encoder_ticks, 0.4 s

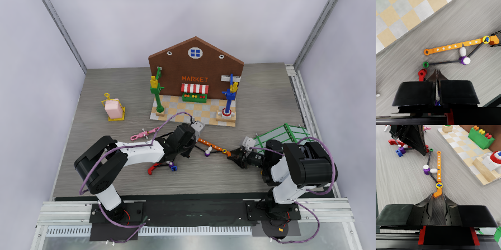R joints 2 91 2 61 -55 -25, 231 -165 19, 47 84 -28, 87 -49 1, 24. L joints -51 97 47 3 -8 -7, 267 13 26, 53 -43 -73, -64 -77 0, 0. Camera -162 7 966, 50 1 -87, -1 -100 -2
2071,3088,2071,2746,1424,1763,24,1469,3156,2585,2078,1962,1965,0

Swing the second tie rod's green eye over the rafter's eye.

2071,3088,2071,2746,1424,1763,0,1469,3166,2580,2103,1966,1969,0
